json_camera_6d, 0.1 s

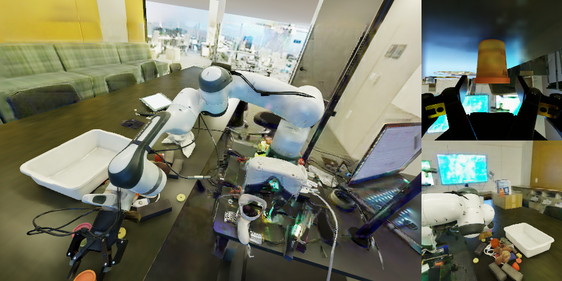R -323 356 436, -16 87 -47, 98 18 -2, 70. Camera 634, 15 -84 -53
{"arm": {"position": [-0.323, 0.356, 0.436], "rotation": [-0.071, 0.468, 0.881, 0.984, 0.179, -0.015], "gripper": 0.070}}

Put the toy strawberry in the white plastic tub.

{"arm": {"position": [-0.320, 0.345, 0.440], "rotation": [-0.072, 0.469, 0.881, 0.984, 0.179, -0.015], "gripper": 0.070}}
